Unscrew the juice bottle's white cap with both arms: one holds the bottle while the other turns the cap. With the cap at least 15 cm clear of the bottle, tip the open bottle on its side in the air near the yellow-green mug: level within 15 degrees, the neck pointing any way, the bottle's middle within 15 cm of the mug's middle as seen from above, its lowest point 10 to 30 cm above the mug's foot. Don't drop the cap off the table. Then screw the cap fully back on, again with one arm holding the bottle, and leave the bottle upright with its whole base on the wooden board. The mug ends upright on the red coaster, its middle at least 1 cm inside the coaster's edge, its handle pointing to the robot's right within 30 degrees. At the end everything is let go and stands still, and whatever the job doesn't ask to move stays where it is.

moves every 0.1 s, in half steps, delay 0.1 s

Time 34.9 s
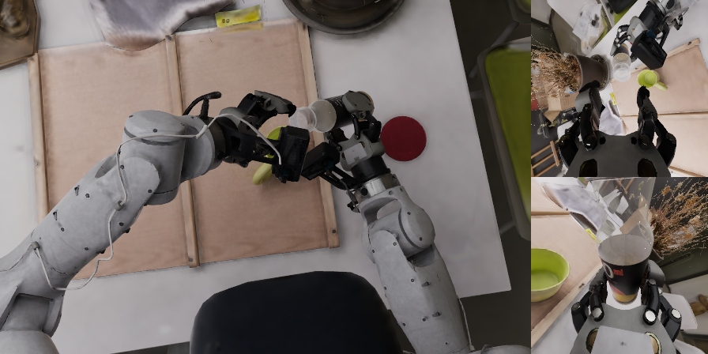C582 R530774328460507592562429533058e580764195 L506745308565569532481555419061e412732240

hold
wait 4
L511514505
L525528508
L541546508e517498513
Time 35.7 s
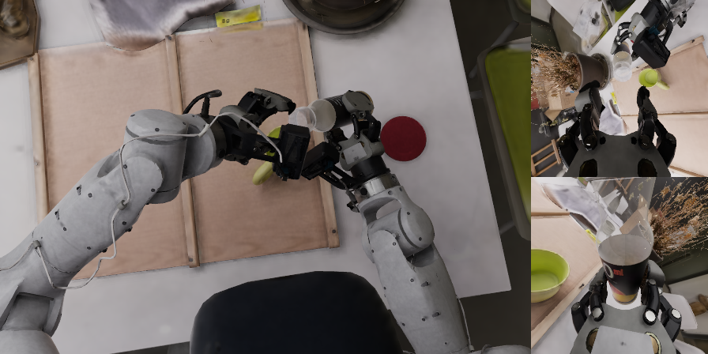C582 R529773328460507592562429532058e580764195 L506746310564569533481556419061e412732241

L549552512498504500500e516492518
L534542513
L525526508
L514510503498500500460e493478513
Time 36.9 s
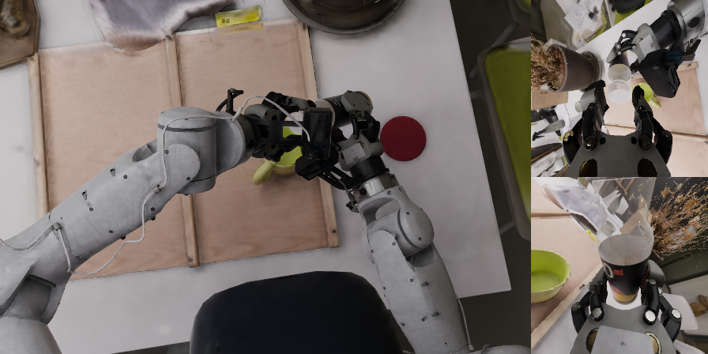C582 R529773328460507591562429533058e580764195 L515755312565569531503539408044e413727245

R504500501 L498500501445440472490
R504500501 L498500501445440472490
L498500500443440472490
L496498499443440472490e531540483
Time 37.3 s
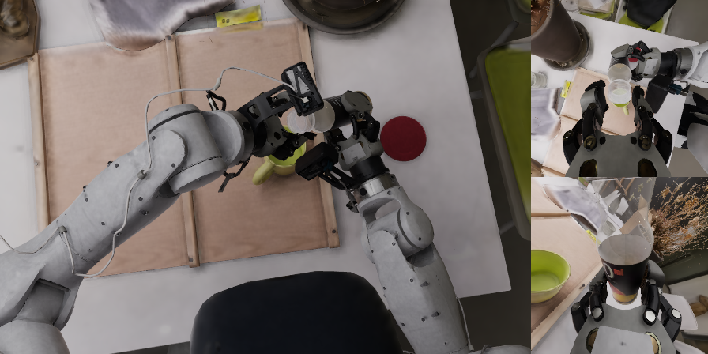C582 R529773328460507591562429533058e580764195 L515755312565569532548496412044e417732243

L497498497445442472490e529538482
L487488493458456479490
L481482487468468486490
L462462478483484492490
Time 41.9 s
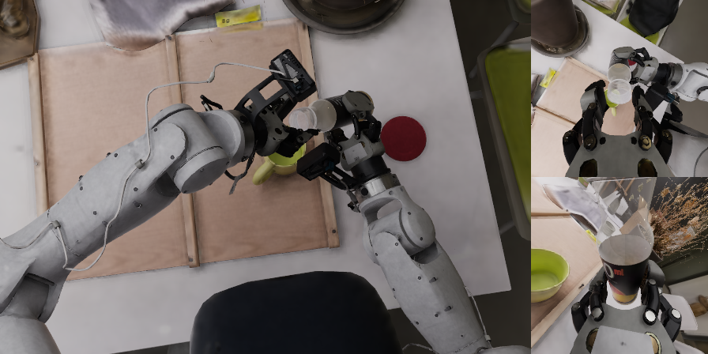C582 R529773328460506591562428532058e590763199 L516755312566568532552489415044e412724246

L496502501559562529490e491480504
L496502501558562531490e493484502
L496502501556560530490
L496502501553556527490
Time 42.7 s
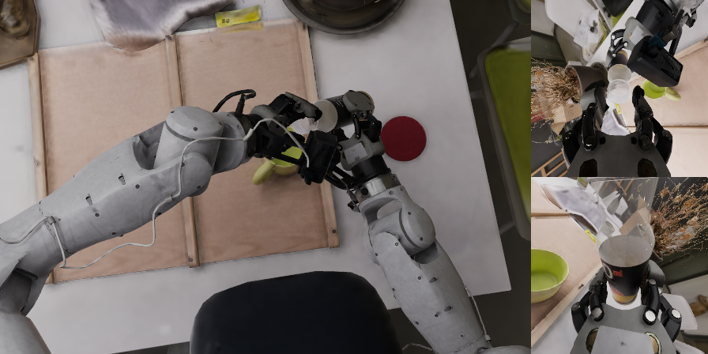C582 R530773328460506591562429532058e590763199 L516755312566569530471561426045e409715249

L492502506e495486503
L493502504e497488503
L493502504
L492502506
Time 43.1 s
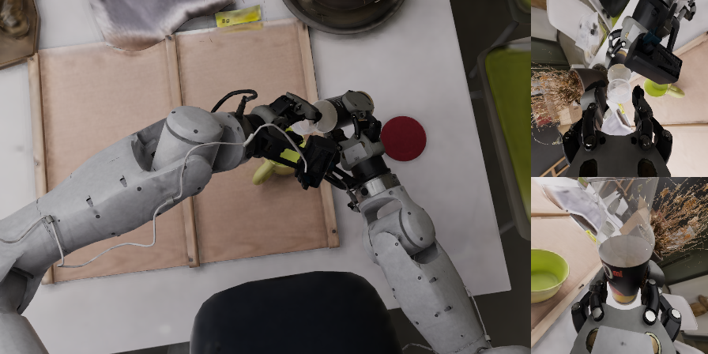C582 R529773328460506591562429532057e590763199 L516755312566569530468562429044e409714249

L494502507
L495502505
L495502505
L495502505
L495502505
L495502505
L495502505
L495502505
L495502505
L495502505
L495502505
R500500500500500500540 L495502505
R500500498500500500540 L495502505
R505498489500500500540 L497500503
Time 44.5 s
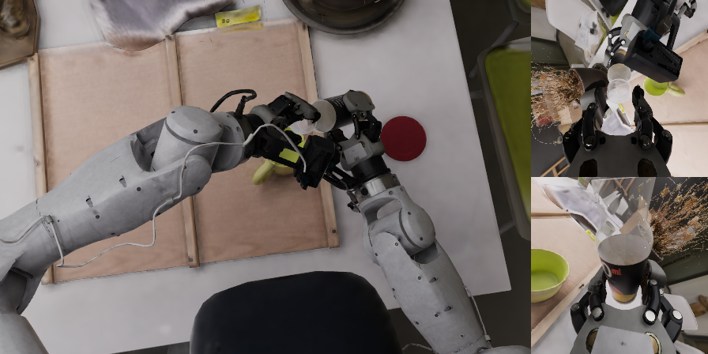C582 R529773328460506591562429532072e590763199 L515756313565569531468562429044e408713249

R508498477500500500522 L507496496e498478508
R514496460499496496517 L507496496e498474508
R517496447498494493512
R512500453495484480513 L488498499498498501490
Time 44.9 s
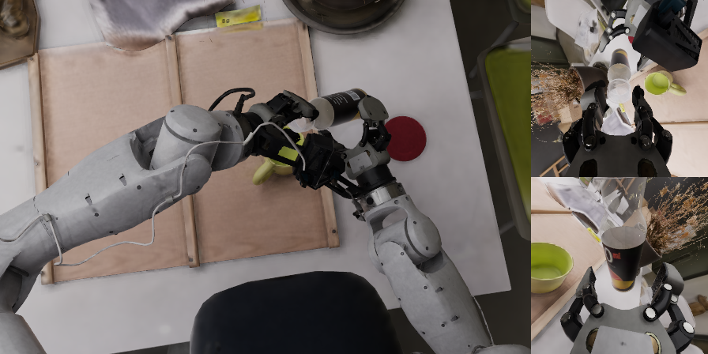C582 R532773322460508591561428533109e594761196 L515756313565569531467563429044e408711249

R500506465491474469508 L475498500495496505490
R492504492490464458500 L443494506491494510490
R482506508488458450500 L419490511491492512490e466448487
R480498522490456448500 L392486519490486516490e459438482
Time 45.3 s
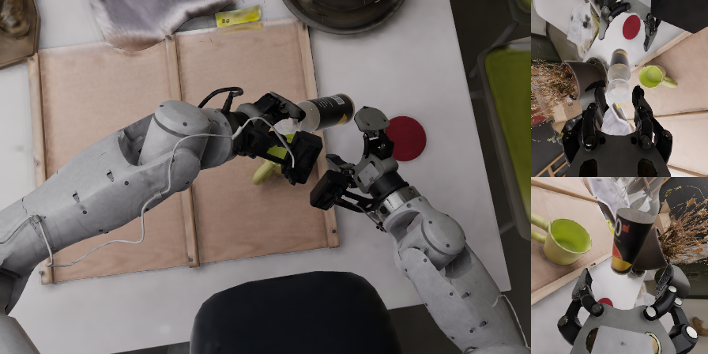C582 R532777317446528579533420550119e605755199 L507756312561574529466557425044e405708248

R478496523490456448500 L378486517486486521490
R476500523490456448500 L374488518485484521490
R477502525490456448500 L373488520485482521490
R476502521484462455500e507460638 L374498518484482525490
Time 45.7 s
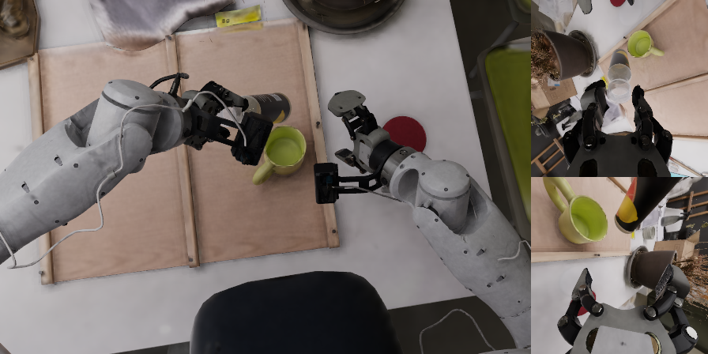C582 R528779320440557556483423561119e613751222 L483754314547585525466543416044e398697244

R475500517479468460500e520420653 L373504520482482524490e493406494
R476504504471478468500 L374514518479480526490e512374503
R484506500465488473500 L362518524480476532490
R482506491460494480500 L364520524481476534490
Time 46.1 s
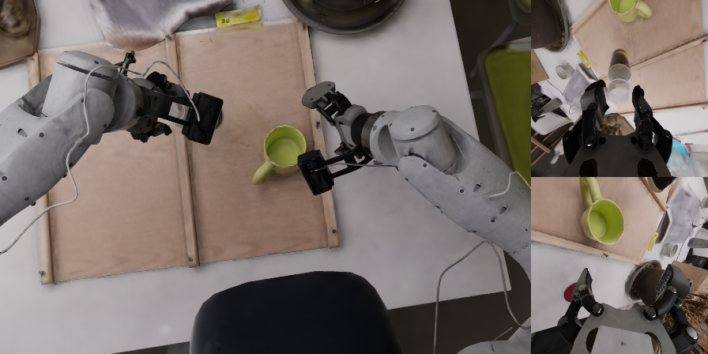C582 R522781320448580529454445570119e614737250 L459757316529594515470524407044e399681244

R482506491457500483500 L363520522479476534490
R480508491457502483500 L375524521482480531490e602414536
R477508486456502485500 L381528522487482530490
R484508490462502487500 L415534518493486521490
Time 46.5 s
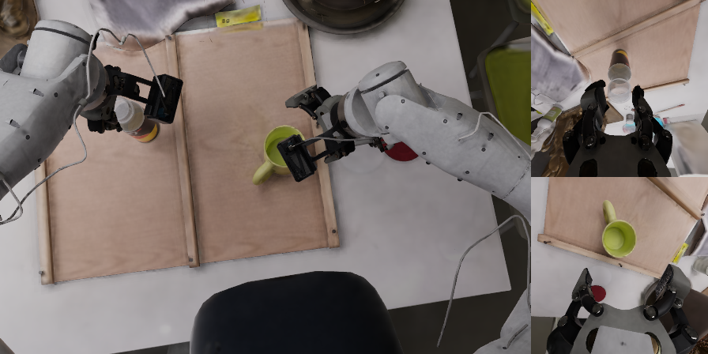C582 R517783315456590500450476583119e608718269 L438764318509600501479503402044e413664250

R487508493466502486500e431392563 L443536515499490514490
R494506499476500488500e439410545 L473528508501494504490
R502504507488500491500 L484518508e524496510
R503504503495500495500 L487502509e525488506
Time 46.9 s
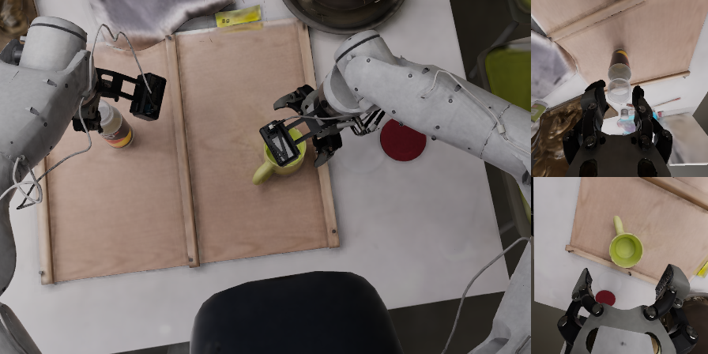C582 R513785313462590480450499587119e596702280 L430771319502600498483498401044e420666254

R502502499 L483492510503498505490
L487488511505496503490
L491488510
L487488509
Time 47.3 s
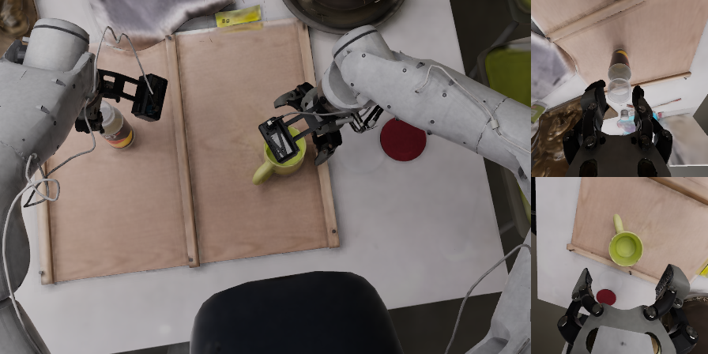C582 R514785314464591479450500587119e594699281 L430772319501600498484498401044e423665255

L487488511
L492492508
L495496505
L498498501
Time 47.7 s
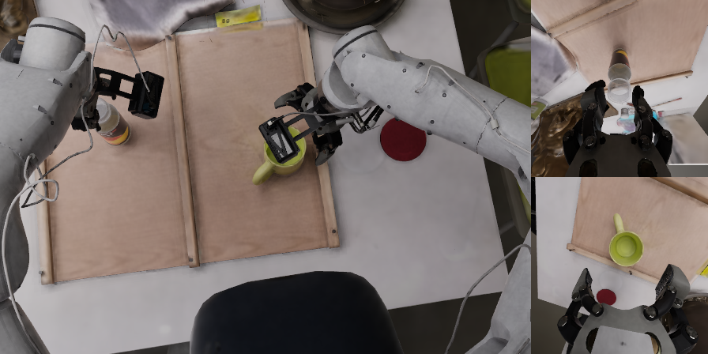C582 R514785313464591479450501587119e594699281 L429771320500600499484500401044e423665255

hold
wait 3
R491522496 L500506500
R482542491 L500512500
R469572484500500500493 L500520500
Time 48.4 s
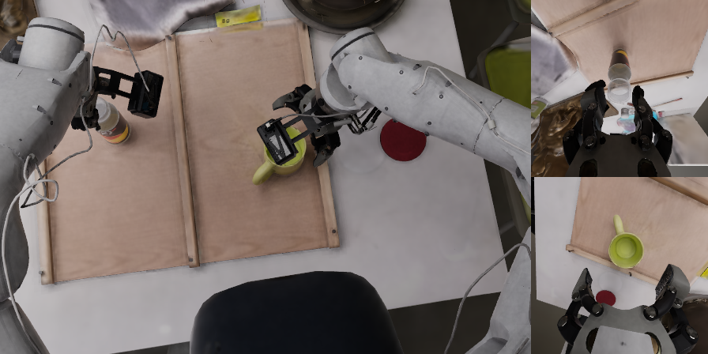C582 R513787313464591479450500587119e593700281 L428772320501600500485500401044e424664255

R459590482500502500493 L500524500e520508511
R467574482498500500486e458526510 L500518500e526502511
R483548487498500500490e467508508 L496510499
R498522501500500498460 L498502501500502500537
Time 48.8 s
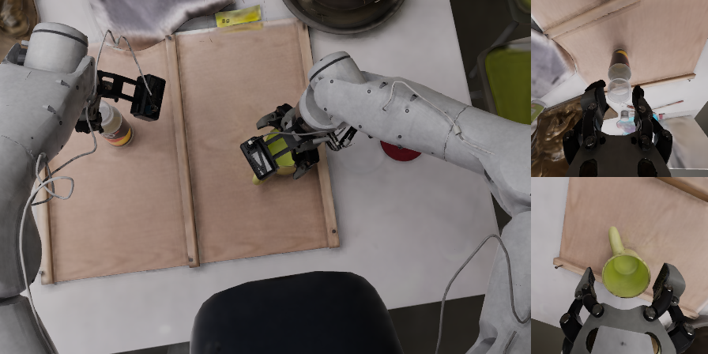C582 R505801309463590478450501586107e586707283 L429775320501600500485500401044e426666256

R501508504500502498460 L502502500500502500537
R501502504500502500460 L502494500500500500534e522490503
R503502503500500500460e493482504 L500484500500500500515e526484502
R504490501500496500460e490472506 L496460501500500502510
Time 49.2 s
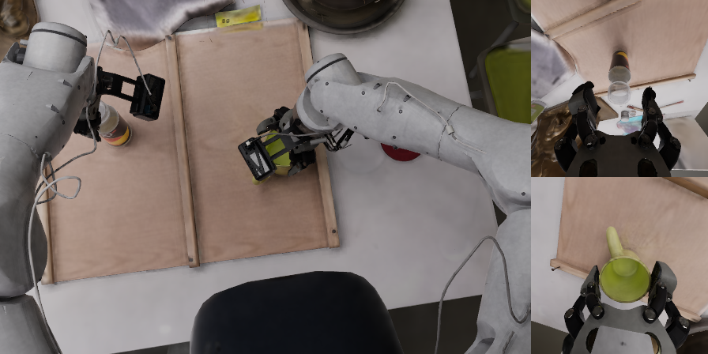C582 R505803309463590478450501587090e584706283 L429775320501600500485500401080e428664256

R506480501502492499460 L498442500500500500508
R508454502502478500490 L502432500500500500513
R512434503500468502490 L502428500500500500509
R532434512501452502490e468414506 L501446502500500500508
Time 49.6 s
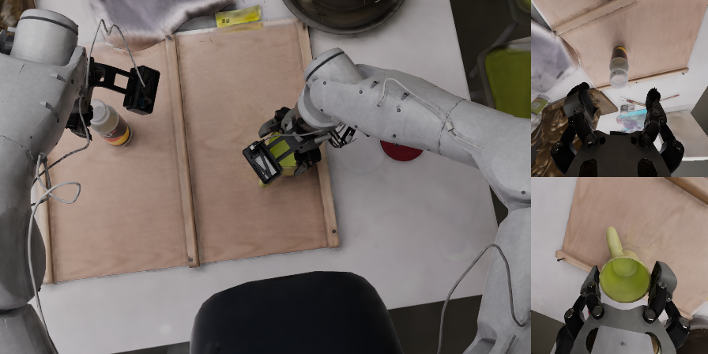C582 R507798308468591473440502580090e583701284 L428763320500600499485499401094e430658254

R556446516504438501490 L501464502e524476494
R591460516503420497490e444418503 L502484500e531486499
R609466519501408496490e442432500 L498494501
R626468515499396496490e445444497
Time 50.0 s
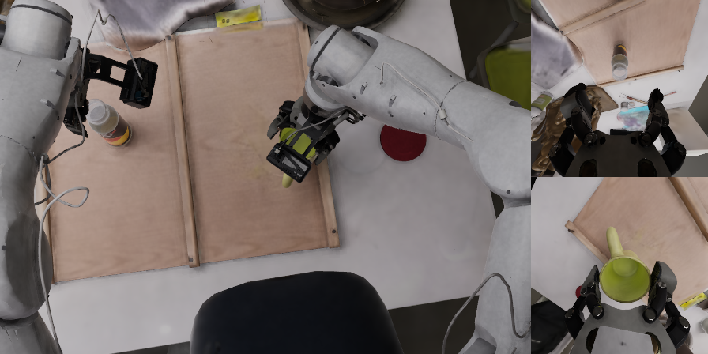C582 R514790309476591465415498553090e577689285 L429757320501600499485500401100e433654252

R641466514498390491490e456454495
R640472516499394489490e470466495 Le530496503
R610484521501414494490 Le536496505
R589496516500420498490 L494498499
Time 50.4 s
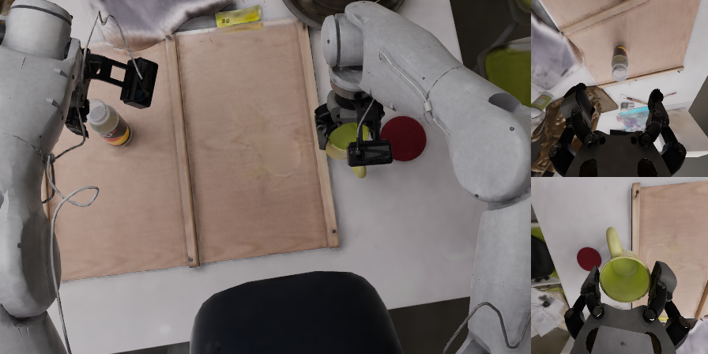C582 R537787312507591459401500483090e570682285 L429757320501600499485499401100e436654253

R589502516499420496490
R589506514499420496490
R589510516499420498490 Le534500504
R589510516499422498490 Le538500505
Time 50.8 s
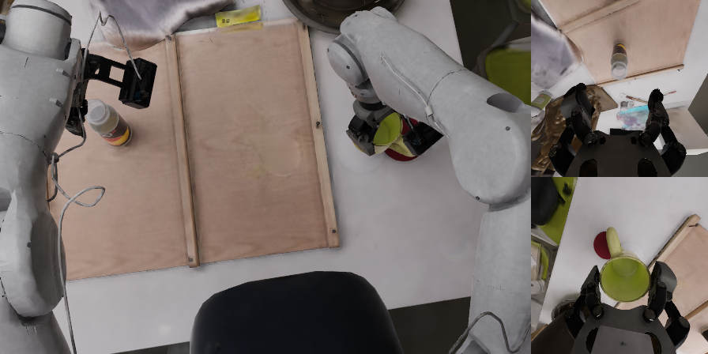C582 R554789316529591471429500430090e570679284 L429757320501600499485499401100e437654253

R589510516499424496490 L496500501
R574518510499438496490
R560528507499450498490
R538538503499468498490e477502502 Le530502503
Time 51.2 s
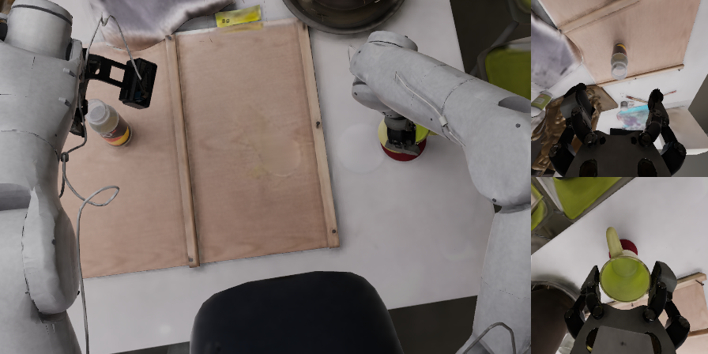C582 R568794319539591490473501404090e572676283 L428757320500600499485499401100e441654254

R523542499499482496490e460512504 Le534502504
R516532500499488494490 L496500499
R516518504501494496490
R513504507e475500500
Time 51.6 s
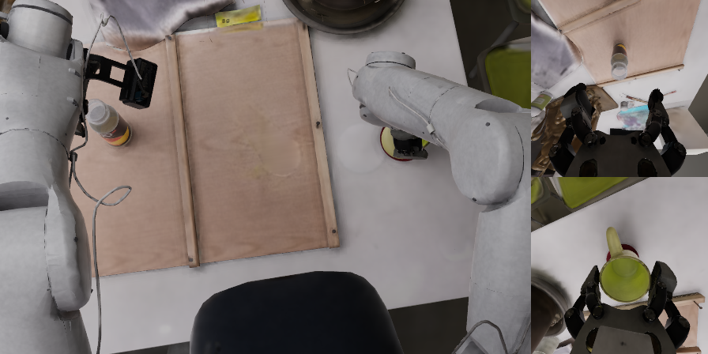C582 R570802319540591494486500401090e568678284 L428757320500600499485499401100e444654254

R511498505e476496498
R513494505
R513494505
R513494505
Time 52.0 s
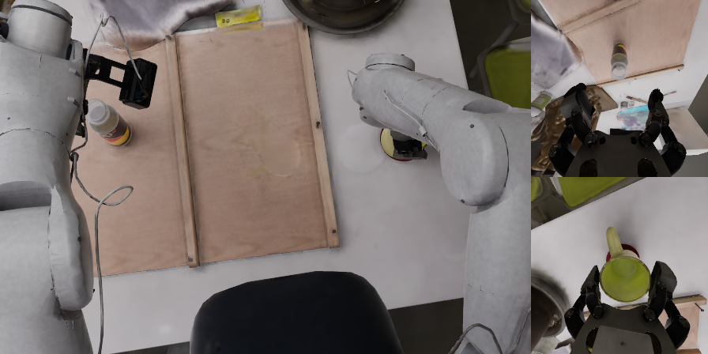C582 R570803319540591495487500401090e565678284 L428757320500600499485499401100e445654254

R513494505
R511494505
R503496505
R501496504
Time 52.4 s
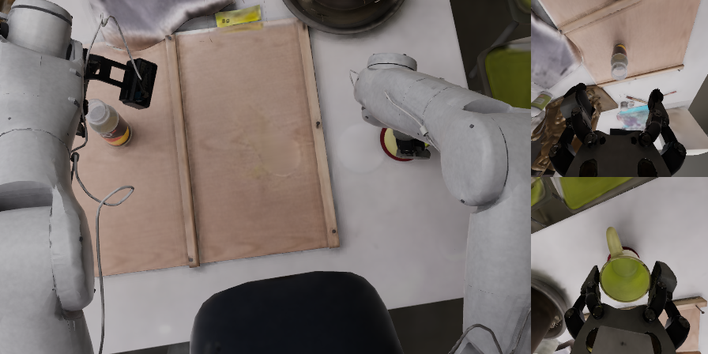C582 R571802319541591495487501401090e565678284 L428757320500600499485499401100e445654254

hold
hold
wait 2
R500506500
R500512500
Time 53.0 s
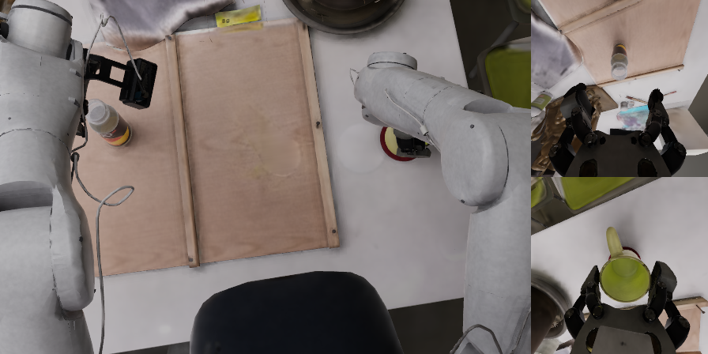C582 R572802320541591495487501401090e565678284 L428757320501600499485499401100e445654254

R499510498498500500525e469506499
R499506498498500500525e464500497
R499496498500500498523
R494486499500500500507
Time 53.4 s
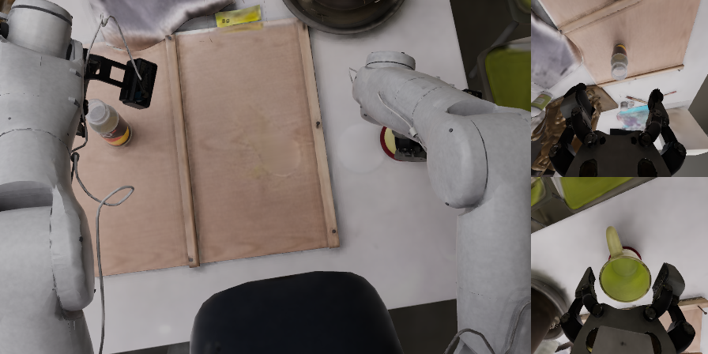C582 R571803320542591495487501401111e561678283 L428757320501600499485499401100e445654254

R484462498500500500505
R478442499e474452481
R478422499e474438473
R489410501
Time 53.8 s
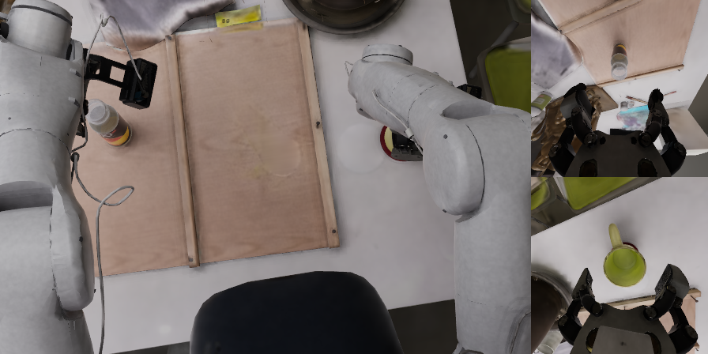C582 R568794320542591495486501401118e558671281 L428757320501600499485499401100e445654254

R496428501
R496450499
R495480495
R495496495
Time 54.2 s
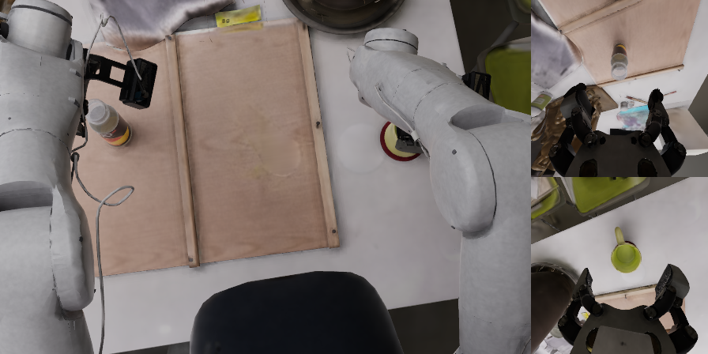C582 R568781321542590496486502401118e558662276 L428757320501600499485499401100e445654254

R496504493
R498504493
R497504495
R497504495
R497504495
R499502496
hold
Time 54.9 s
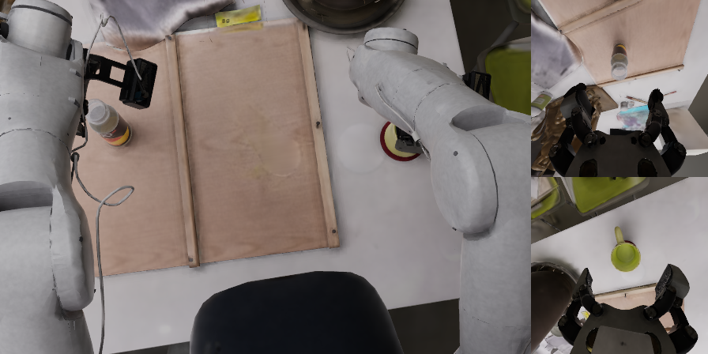C582 R568780320542591495487501401118e558661276 L428757320501600499485499401100e445654254

hold
hold
hold
hold
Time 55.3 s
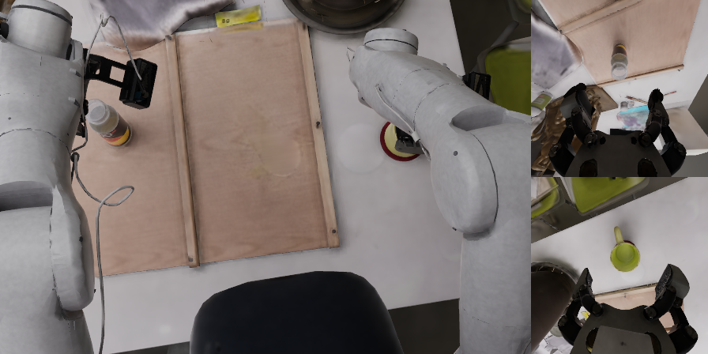C582 R567780320542591495487501401118e558661276 L428757320501600499485499401100e445654254

hold
hold
hold
hold
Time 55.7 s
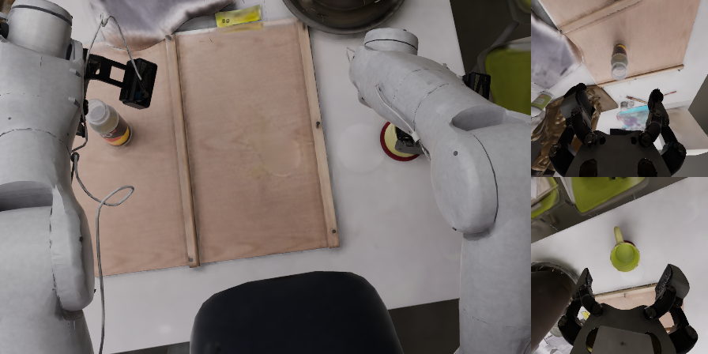C582 R567780320542591495487501401118e558661276 L428757320501600499485499401100e445654254

hold
hold
hold
hold
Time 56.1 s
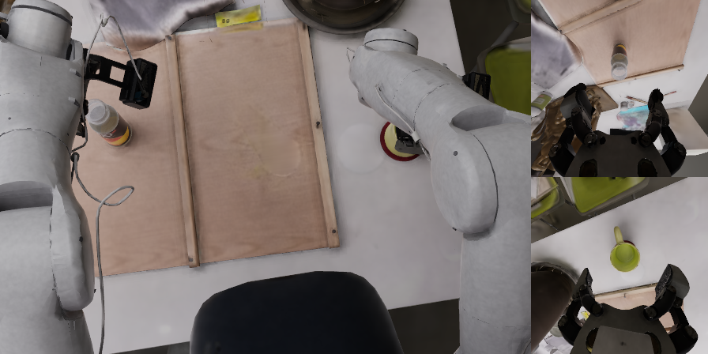C582 R567780320542591495487501401118e558661276 L428757320501600499485499401100e445654254

done
